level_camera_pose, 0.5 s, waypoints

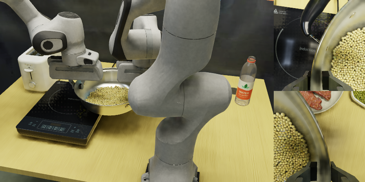R 27 606 933, -1 99 -12, 100 0 -8, 11. L -228 604 958, 0 100 0, 100 0 -8, 11. Camera 745, 0 55 84, 100 0 0
R507652483499599488600500492011 L443651489500600500600500492011

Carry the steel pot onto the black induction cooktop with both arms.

R479651493499599488600500491000 L415651498500600500600500491000
